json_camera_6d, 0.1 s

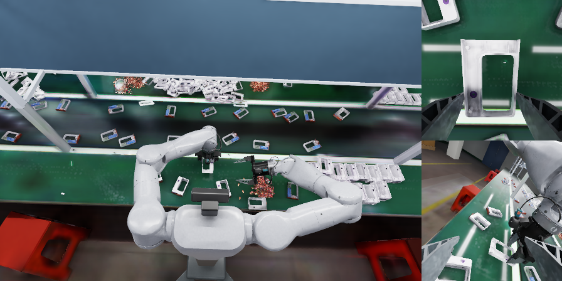R 130 153 1124, -96 12 24, -11 -99 5, 82. L -16 117 1321, -1 54 84, -100 -2 0, 63. Camera 1258, 3 -52 -85
{"right": {"position": [0.130, 0.153, 1.124], "rotation": [-0.249, -0.022, -0.968, -0.112, -0.992, 0.052], "gripper": 0.082}, "left": {"position": [-0.016, 0.117, 1.321], "rotation": [-0.012, 0.841, -0.540, -1.000, -0.015, -0.001], "gripper": 0.063}}

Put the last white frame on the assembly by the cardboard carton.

{"right": {"position": [0.129, 0.153, 1.124], "rotation": [-0.250, -0.023, -0.968, -0.111, -0.993, 0.052], "gripper": 0.083}, "left": {"position": [0.012, 0.165, 1.308], "rotation": [0.014, 0.726, -0.688, -0.983, 0.137, 0.124], "gripper": 0.052}}
